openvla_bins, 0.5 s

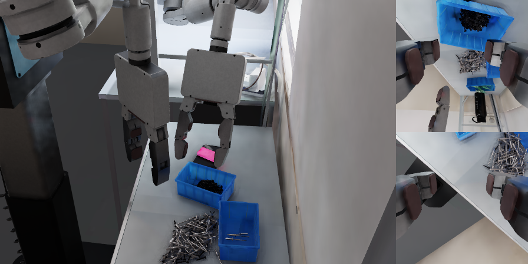R -125 86 1112, 0 83 55, 59 45 -67, 101. L 5 71 1193, -17 98 6, 95 18 -25, 94. Camera 830, 0 -83 -55

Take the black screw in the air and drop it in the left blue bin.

128 128 128 128 128 128 255 121 118 120 128 128 127 253
